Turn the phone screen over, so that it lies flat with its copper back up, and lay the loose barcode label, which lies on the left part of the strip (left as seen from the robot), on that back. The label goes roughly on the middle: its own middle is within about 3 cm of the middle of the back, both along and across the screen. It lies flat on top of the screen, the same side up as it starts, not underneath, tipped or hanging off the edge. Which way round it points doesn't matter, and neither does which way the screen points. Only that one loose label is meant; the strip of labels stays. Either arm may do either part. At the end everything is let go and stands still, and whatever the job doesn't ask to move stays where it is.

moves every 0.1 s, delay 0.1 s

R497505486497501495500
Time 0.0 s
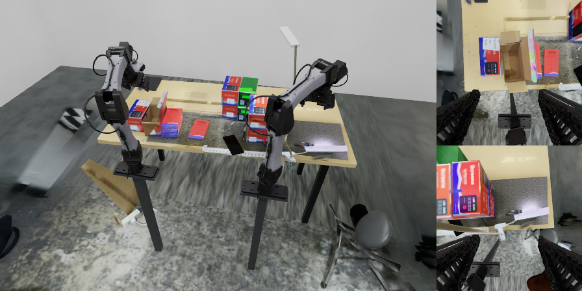C542 R606671504509588546598502478094 L403672547510590543598499480094

R493509472494502491500
R491509463492503487500
R490501458492503481500
R492500456492503478500
R494503459491503480500
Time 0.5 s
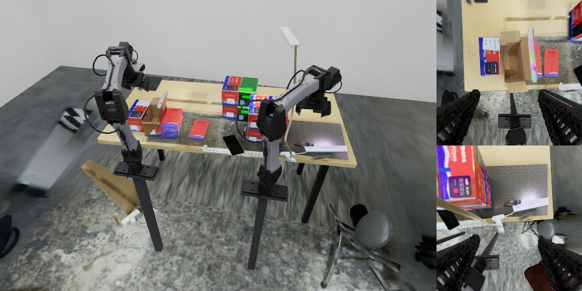C542 R601676495516591538597493476094 L403672547510590543598499480094

R490506463491502481500
R485508467490501482500
R486506475492501485500
R479503486495498491500
R474503495498496497500
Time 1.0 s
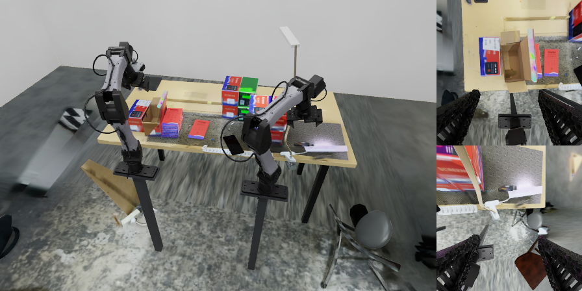C542 R593681483531591529594475479094 L403672547510590543598499480094

R465508499499495503500
R473506496499498503500
R469506496499499504500
R465508498499498506500
R456511501498496507500
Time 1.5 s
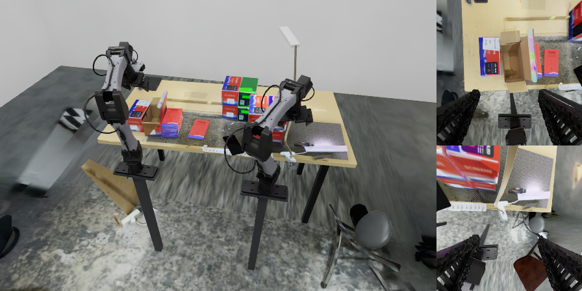C542 R582683486526591532597476489094 L403672547510590543598499480094

R468508496498500506500
R470507495498501506500
R469508496498501506500
R460510499498498506500
R471507496499500505500
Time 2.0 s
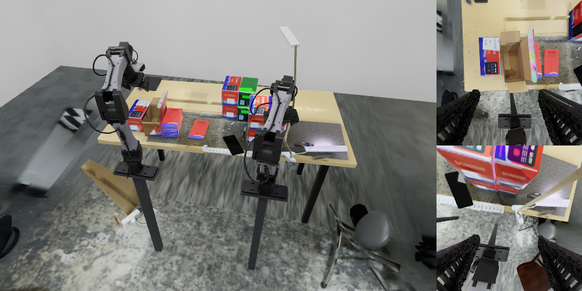C542 R567687490514593534599485501094 L403672547510590543598499480094

R474507497499502505500
R473507499499503505500
R463508503500498506500
R475506502500501504500
R477506507501502504500
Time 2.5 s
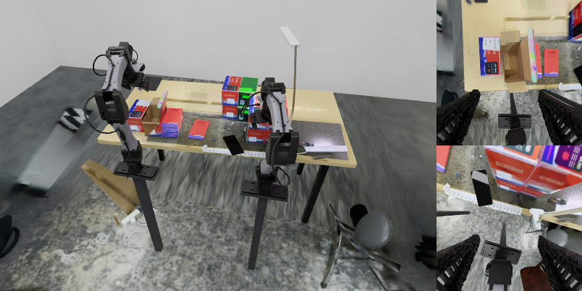C542 R551690491502595533599494511094 L403672547510590543598499480094

R474507511501501505500
R465509515502498506500
R475507513502500505500
R474507516502499506500
R470508519503498508500
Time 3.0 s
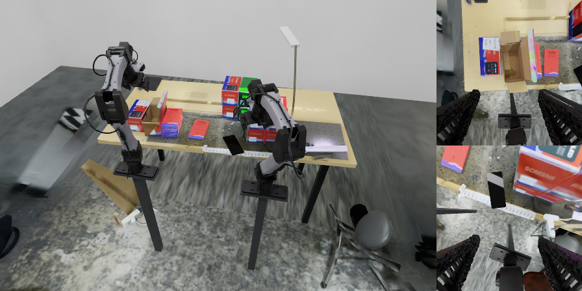C542 R540694494495595531599499517094 L403672547510590543598499480094

R462510521503494510500
R470508517502496508500
R471508520500497506500
R469510523498498504500
R464513527496497503500
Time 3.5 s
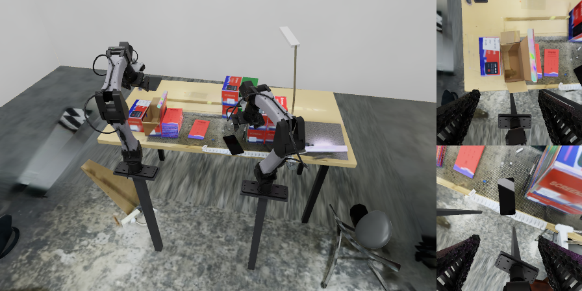C542 R530699501489595530597504523094 L403672547510590543598499480094

R472507523498499503500
R475503527499500502500
R477502531498500501500
R474507537496499499500
R480507528497499499500
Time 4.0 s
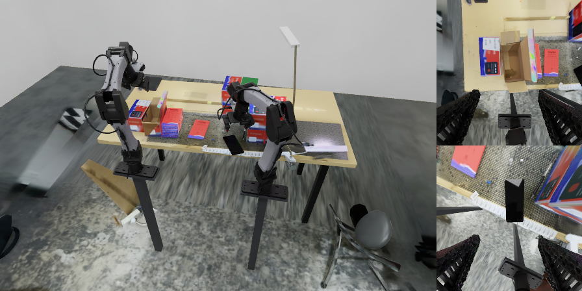C542 R521707510490597520597504525094 L403672547510590543598499480094

R483508526496499498500
R485508528495499498500
R483513535493498496500
R489513523493498496500
R496516520493498496500
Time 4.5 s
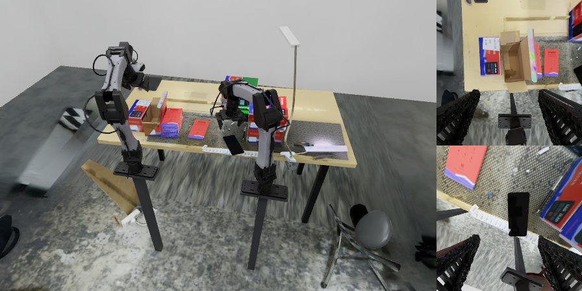C542 R514714523494599513596503526094 L403672547510590543598499480094

R501516522493498496500
R501519527493498496500
R504518519492498496500
R509517511493499496500
R511512508494498497500
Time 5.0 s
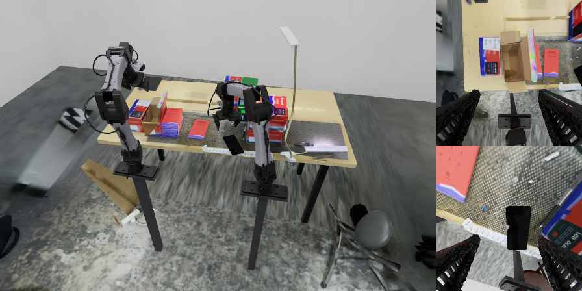C542 R511723533497600506596501527094 L403672547510590543598499480094

R512511508495499498500
R512511507495499498500
R510510505495499498500
R507507506496498498500
R506505506497498499500
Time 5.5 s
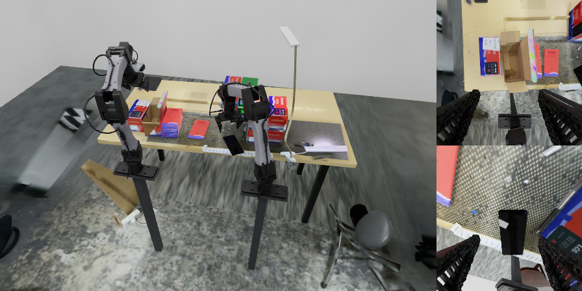C542 R514728536499600502596500527094 L403672547510590543598499480094

R507505505497499499500
R507505505497499499500
R507506506497499499500
R505504505
R504501503
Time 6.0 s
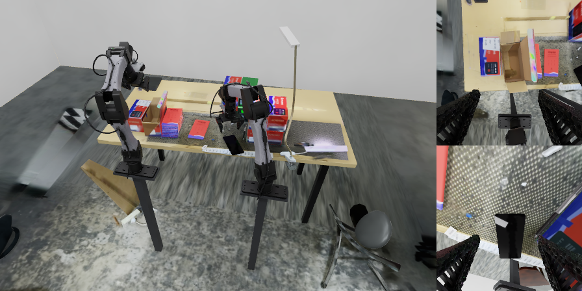C542 R516731538500600500596500528094 L403672547510590543598499480094

R503499502
R503498502
R503499501
R503499501
R503499501
R503499501
R503499501
R503499500
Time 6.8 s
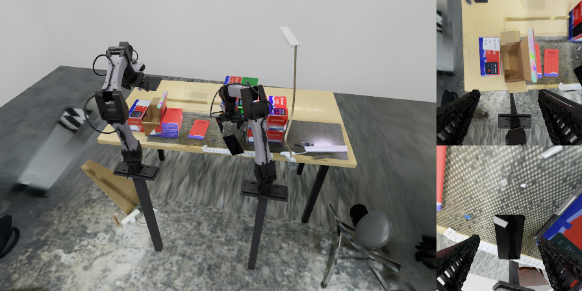C542 R516731539500600500596500528094 L403672547510590543598499480094

R503500498
R502500495
R502500495
R502500495
R502500495
R502500494
R502501494497500499500
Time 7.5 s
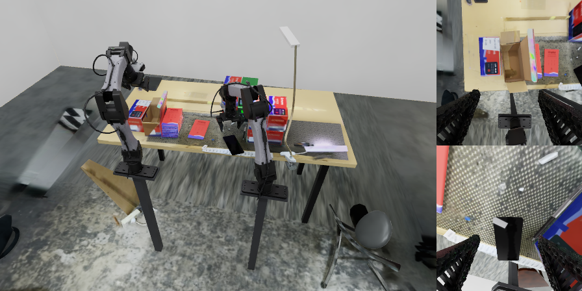C542 R516731540500600501596500529094 L403672547510590543598499480094

R502501495
R502501495
R502500496
R502500496
R501500496
R501500496
R501500496
R501500496
R501500496
R503513488
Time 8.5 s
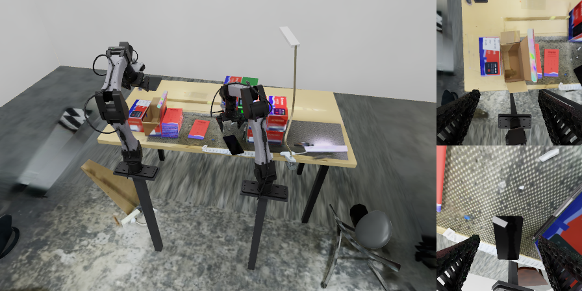C542 R516731539500600500596500529094 L403672547510590543598499480094

R504526482498499499500
R504534477
R500522487
R496514501507499502500
R494511508509499503500
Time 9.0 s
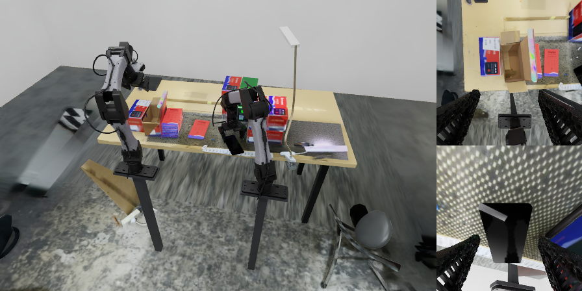C542 R520742531503599491596499529094 L403672547510590543598499480094

R495508507508499502500
R495507506507499502500
R495511504505499502500
R495515504505499502500
R496518504505499502500
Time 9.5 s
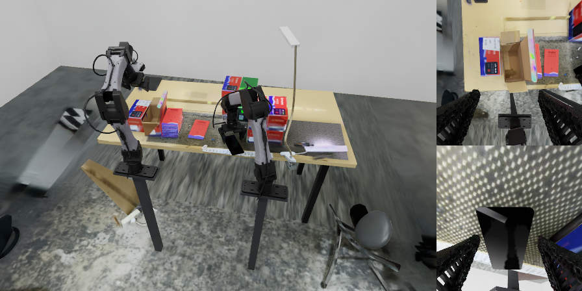C542 R519744531503600493596500529094 L403672547510590543598499480094

R496520504505499501500
R496523504504499501500
R496526504504499501500
R496529504504500501500
R496529504504500501500
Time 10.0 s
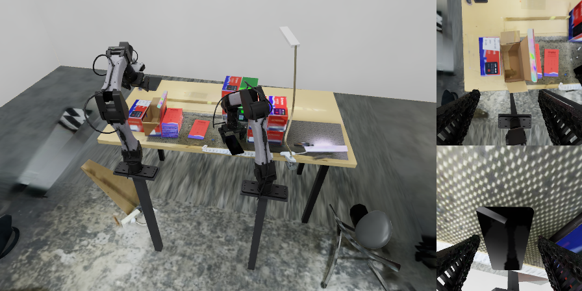C542 R519744531502600494596500529094 L403672547510590543598499480094

R496529504503499501500
R496529504503499501500
R496529504503499501500
R496529504503499501500
R496529504503499501495
R496529504503499501495
R496529504503500500490
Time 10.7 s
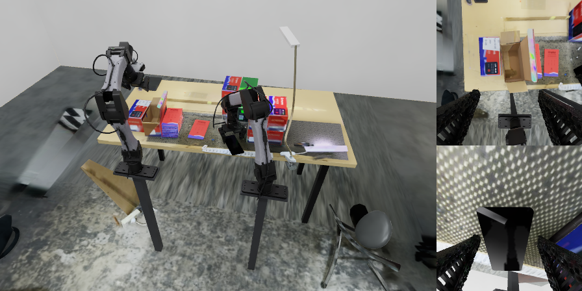C542 R519744532502600495596500529091 L403672547510590543598499480094

R495528504503499501490
R496527502503499501490
R497527501502500500490
R497527500501500500490
R498525500501500500490
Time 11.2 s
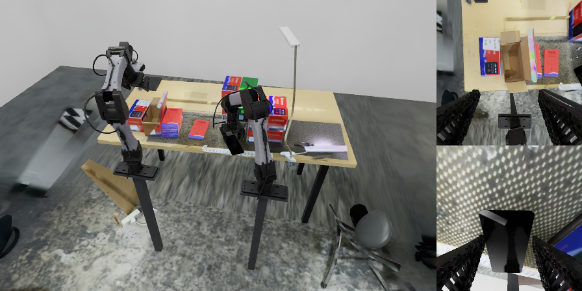C542 R519744533501600497596500529074 L403672547510590543598499480094

R497524500501499500490
R497523500501499500490
R497522499501499500495
R498522498501500500495
R498522498501500500495
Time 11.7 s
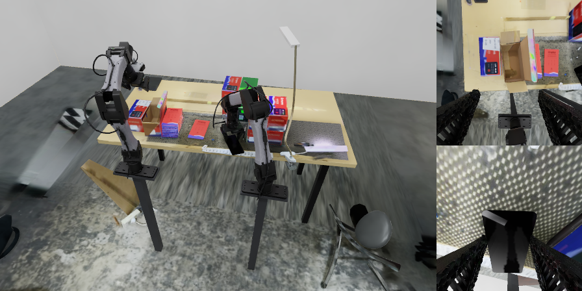C542 R519744533501600497596500529069 L403672547510590543598499480094

R498522498500500500505
R498522498
R498522498
R498522498
R498522498
R498522498
R498522498
R498507498501500500490 L507500500499501496500
R498492498 L514501500498503492500
R498478499 L521501500497504488500
R497477500 L520501500497504488500
R492465503502500505490 L524501500496504486500
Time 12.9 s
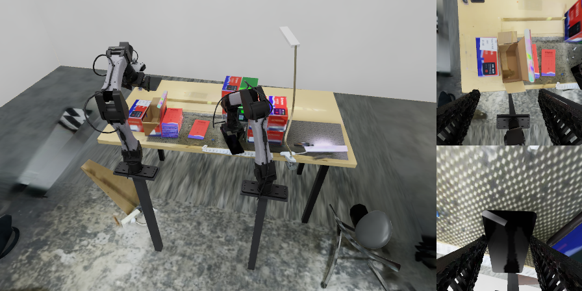C542 R519743533501600497596500529069 L405672547514589543598496478094

R489457503502501510490 L528501499495505484500
R486452503503502513490 L530500498495505483500
R483447503504502517490 L533500497494506482500
R482443503504503520490 L535499497494506480500
R482445504504503519490 L534500496494506481500
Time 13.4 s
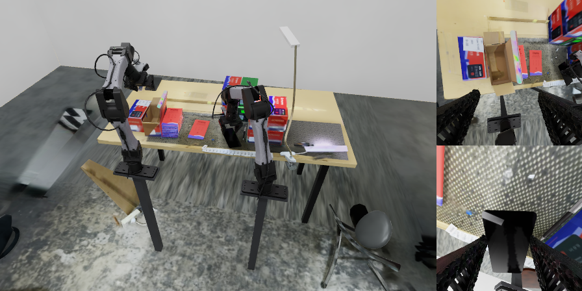C542 R515732536491600497596509527069 L412673548528588539595481474094

R480443505505503521490 L534500496494506481500
R479443505504503522490 L536501496494506480500
R480446503504503521490 L533502497493506481500
R480446505505504524490 L537502499493507479500
R480448504505504526490 L540500501494507477500
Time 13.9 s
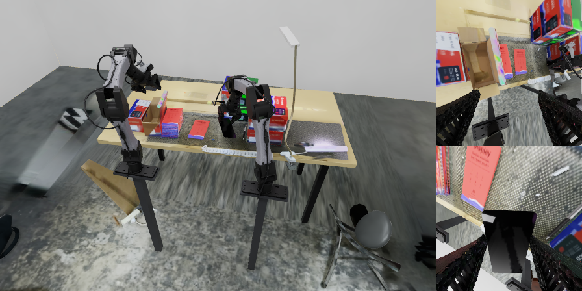C542 R509718540470595501593529524069 L421673546545583532588463471094

R481448505506505529490 L544500500493508474500
R480445508507506531490 L545498500493508473500
R479443511508506532490 L546496501493508473500
R477444513509505533490 L546495501494509472500
R477445515510505533490 L546494501494509472500
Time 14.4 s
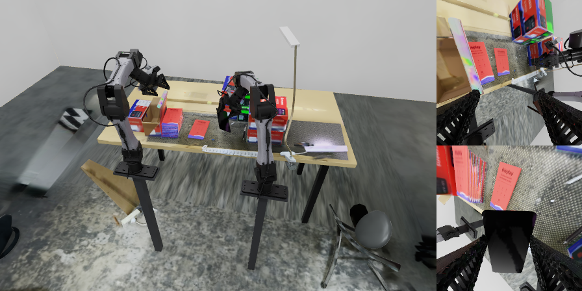C542 R506707543445583503582554517069 L434675546566572521574441468094

R477445515511505534490 L544493501494508472500
R479444514511505534490 L544492501494508472500
R479443514511504534490 L544491500494509472500
R480440515512504534490 L543490500494509472500
R480439515512504534490 L543489501494509472500
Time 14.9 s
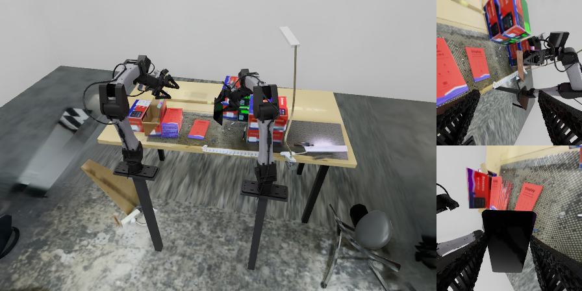C542 R501697548422561513562578512069 L448677546584553511553421469094

R481437514513503534490 L541489501494509472500
R483434514514503534490 L541487501494509471500
R487441509514501527490 L529485500497508478500
R489440508514501525490 L526482500498508479500
R490440506515500523490 L524480500500508480500
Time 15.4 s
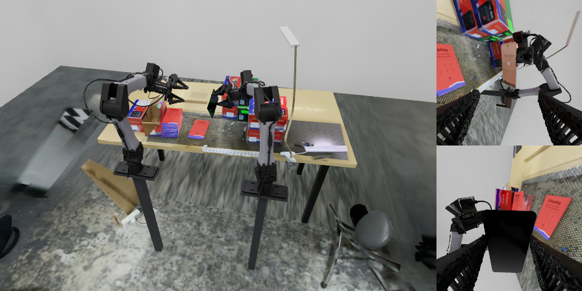C542 R496689555408534522536593508069 L461678547595530503530408474094

R491441503515500522490 L525487496498509481500
R493447498514499517490 L518487496499508486500
R494448496515499515490 L515485497501507487500
R494452494514498514490 L513487497501507489500
R493456492513498513490 L514493495499507490500
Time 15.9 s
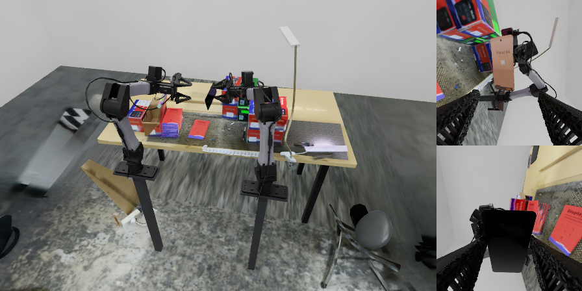C542 R494682559405516528519598510069 L468676548599514499513404475094

R493459492513498512490 L514494495499507491500
R494463492512499511490 L512494495499506491500
R494467493511499511490 L512494494500506491500
R494472493510499509490 L510495494501506492500
R494478493509499507490 L507495494501506494500
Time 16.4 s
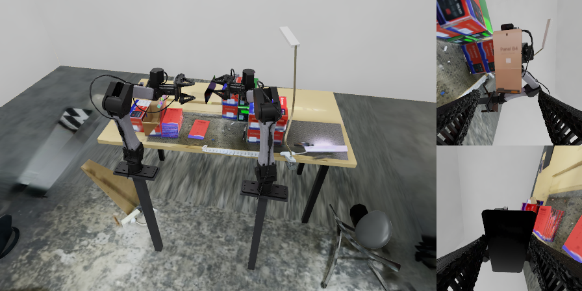C542 R494674561405504530508599515069 L472675548600505496504403478094

R494485493508499505490 L504495494502505496500
R494490493506499503490 L502496494502504498500
R494493493506499503490 L502500493501504499500
R495494493506498502490 L502501493500504499500
R495494493506498502490 L502501493500504499500
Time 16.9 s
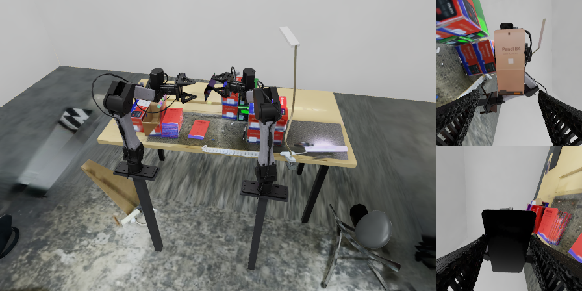C542 R493670560405500530505598517069 L473674548600501495500403477094

R495494493505499502490 L502502493500504500500
R495493493506499502490 L502503494500504500500
R495493493506499502490 L502503494500504500500
R495493493506499502490 L502503494500504500500
R495494493506499502490 L502503494500504500500
R495493492506499502490 L502503494500504500500
R495494492506498502490 L502503494500504500500
R495494492506498502490 L502503495500503500500
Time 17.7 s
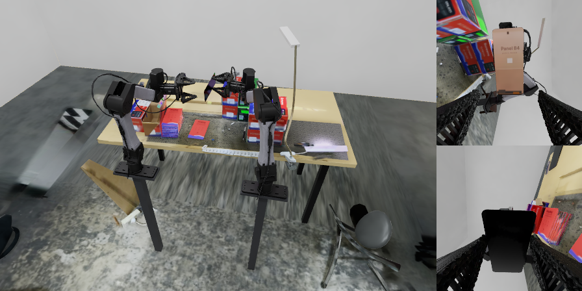C542 R493671560405499530505598517069 L473673548600501494499403477094

R495493493506499502490 L502503496
R495494493505499502490 L501502498
R495494493505499502490
R495494493505499501490
R495494493506499501490
R495494493506499501490
R495494493506498501490
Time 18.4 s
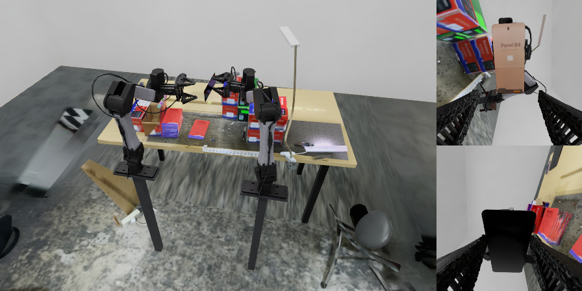C542 R493670560405499530504598517069 L474674547600501492499403477094

R495494492506498501490
R495494493506499501490
R495494493506499501490
R495494493506499501490
R497494495504499501490 L513498502497501500500
R499494497502500500490 L524495503495501499500
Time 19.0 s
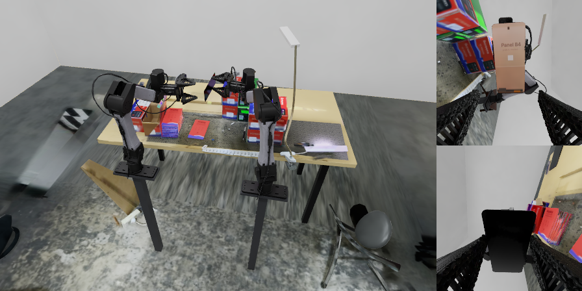C542 R493670560405499530504598517069 L474674547600500492499403477094

R500494499501500500490 L530493505494501499500
R500493500 L524486510497498498500
R499490499503500500490 L519481513500495498500
R498488498505500501490 L516482512501494498500
R498488498506500501490 L516485511501494498500
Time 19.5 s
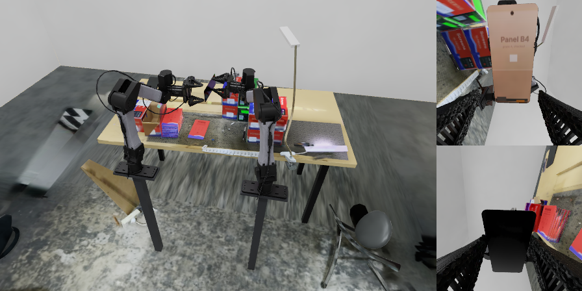C542 R493672561405501530505599512069 L483676545599500485498401484094

R498487498506500501490 L511488511501494499500
R498487498506500501490 L509489512501494499500
R498487498506500501490 L509488512501495499500
R498486498507500501490 L511488511501495499500
R498486498507500501490 L511490510501495499500
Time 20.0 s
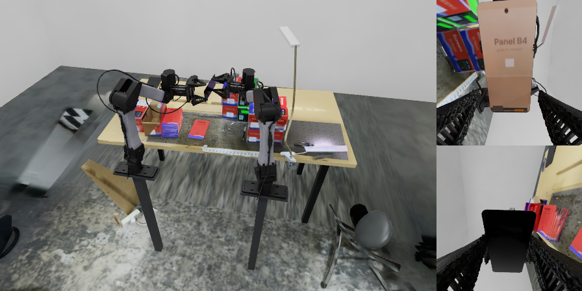C542 R493672561405502530505599511069 L487675544599500486498401484094

R498487498507499501490 L511490510501495499500
R498487497507499501490 L508490511501495499500
R498487497507499501490 L506489512501495499500
R498488498506500501490 L503489511501495499500
R498488498506500501490 L502489511501495499500
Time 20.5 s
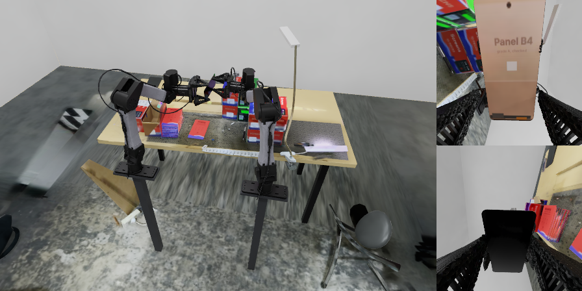C542 R493672561405502530505599511069 L490675544599500486498401484094

R498488498506500501490 L502489510501495499500
R498488497506500501490 L502489510501495499491
R499488497506500501490 L502489510501496499491
R499489498506500501490 L502489510501496499482
R499489498506499501490 L502489509501496499482
R499489497506499501490 L502490509501496499482
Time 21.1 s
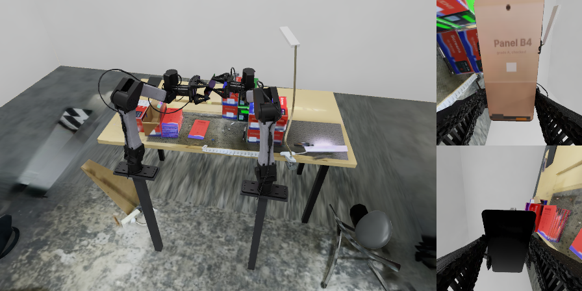C542 R493672561405502530505599511069 L490675545599500486498401483076

R499488497506500501490 L502491509500496499482
R499488498506500501490 L502491509500496499482
R499488498506500501490 L502491509500496499491
R499488497506500501490 L502491509500496499491
R499488497506500501490 L502491509500496499491
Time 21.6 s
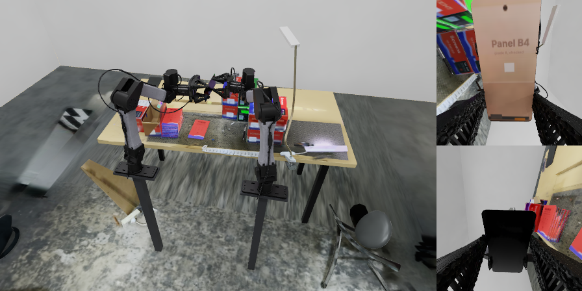C542 R493672561405502530505599511069 L490674545599500486498401483070

R499488497506500501490 L502491509500496499490
R499488497506499501490 L501492509500496499490
R499489497506499501490 L501492508500496499490
R498489497506499501490 L500493507500496499490
R499490497506500501490 L500493507500496500490
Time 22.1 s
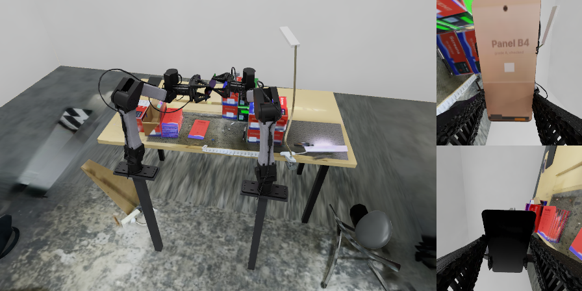C542 R494671561405501530505599511069 L491674545599500487497401483070

R498490497506500501490 L500493507500496500490
R498490497506499501490 L500493507501496500490
R498490497506499501490 L500494507501496499490
R498490497506499500490 L500494506501496499490
R498490497506499500490 L500494506501496499490
R498491496506499500490 L500494506501496499490
R498491496506499500490 L500494506501496499490
R498491496506499500490 L500494506501496499490
R498491496506499500490 L500494506501496499490
R498491496506499500490 L500494506501496499490
R498491497506499500490 L500495506501496499490
R498491496506499500490 L499495506501497499490
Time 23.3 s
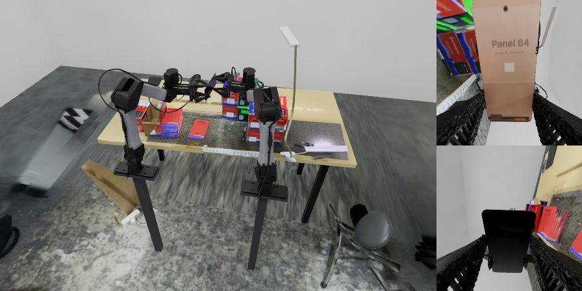C542 R494671561405501531505599511069 L491674545599500487497401483070

R498492496506499500490 L499495506500497500490
R498492496506499500490 L499495505500497500490
R498493496505499500490 L499496505500497500490
R498493496505499500490 L499496505
R497493496505499500490 L499496505
R497493496505499500526 L499496505
R497493496505499500526 L499496505
R498494496504499500518 L498497502
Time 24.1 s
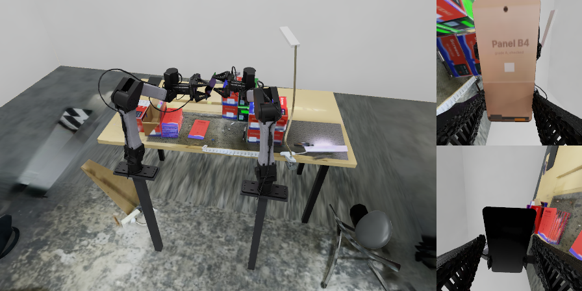C542 R494670562405500531505599514085 L491673547600499490497402483070

R499495496 L498501497
R500496497 L498503494499503501490
R500497497 L498503493500503501490
R514496492500503501500 L498503493500504501490
R528496488500506501500 L498503493500504501490
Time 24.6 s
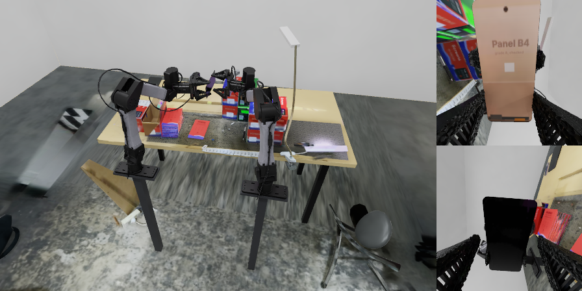C542 R494670561405500531505598517094 L491672549600499493498402483070

R538497484499508501500 L498503493500504501490
R545491482499513501500 L502514488501504509490
R545488480500517501500 L506525482503504517490
R541486477499520501500 L508533477505504523490
R541486479498524501500 L509536471506504526490
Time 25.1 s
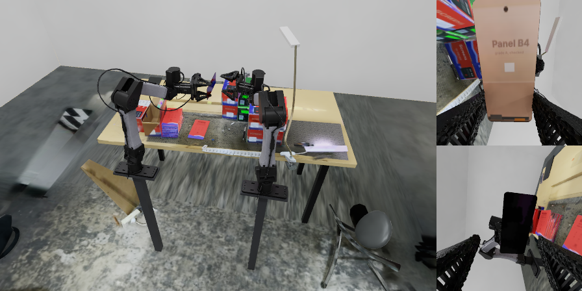C542 R506667554409499541507598518094 L493675549600507494506402483070

R543488483497527501500 L506539470506504528490
R545494485494528501500 L505542471506504529490
R535504494492522501500 L500533477505504522490
R536507495491523502500 L499533477504505521490
R538509493490524502500 L500535478504504523490
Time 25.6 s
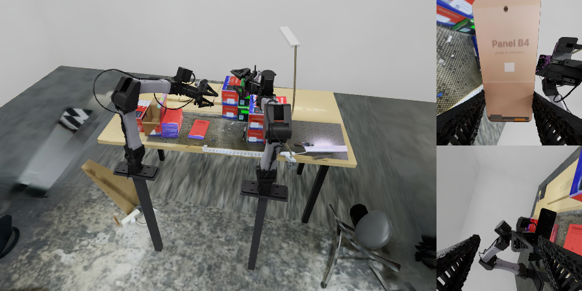C542 R518656545421494561512596524094 L498686542593538497536410476070

R533513495489521502500 L501527479503505518490
R536505491491522502500 L503531479502505520490
R539505489492524502500 L503540480501504523490
R535512493490521503500 L502536482500505519490
R525515497491515502500 L503538479500505521490
